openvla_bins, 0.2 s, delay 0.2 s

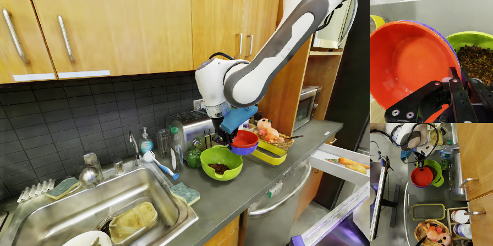R 186 94 612, 36 80 48, -79 54 -30, 8. Camera 630, -6 -94 -35

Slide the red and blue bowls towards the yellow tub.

150 128 126 128 122 126 1
